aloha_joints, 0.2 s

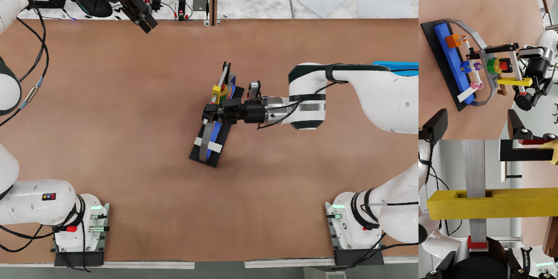R joints 45 0 3 -144 132 116 -63, 276 34 335, -3 100 0, 0 0 -100, 57. L joints 3 21 -20 -81 -39 83 28, 528 215 434, -43 -62 -65, -47 -46 75, 70. Camera -88 36 1046, 36 0 -93, -1 -100 0
[0.059, 0.372, -0.344, -1.411, -0.682, 1.448, 0.489, 0.80, 0.791, -0.005, 0.056, -2.513, 2.298, 2.023, -1.103, 0.65]

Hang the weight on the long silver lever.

[0.059, 0.373, -0.344, -1.411, -0.682, 1.448, 0.489, 0.80, 0.791, 0.006, 0.054, -2.505, 2.300, 2.021, -1.106, 0.20]
